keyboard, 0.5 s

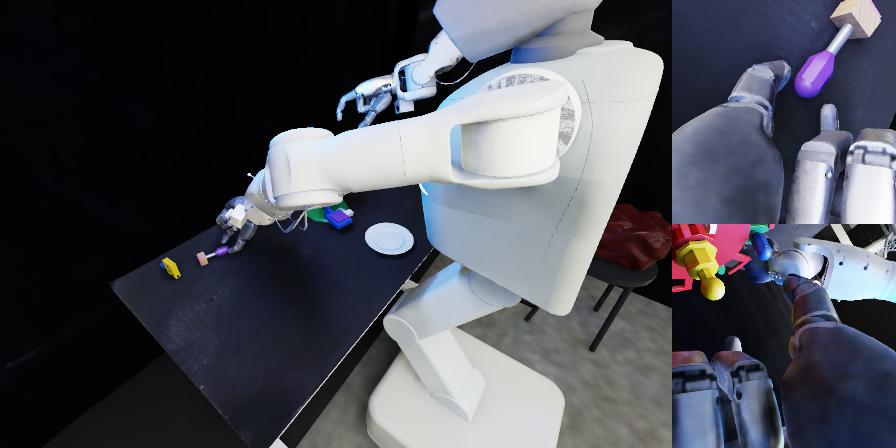R 46 318 873, -48 79 -38, 76 15 -63, 61, tips -54 -59 203, -53 -133 204, -26 -75 100, -5 -78 93, 13 -85 83. L -314 597 667, -58 69 -44, -60 0 80, 42, tips -47 71 198, -46 122 199, -25 77 99, -4 79 94, 15 84 84. Camera 622, 0 62 79, 100 0 0

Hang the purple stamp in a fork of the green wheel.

R> z2 L> a5 f1 s3 z3
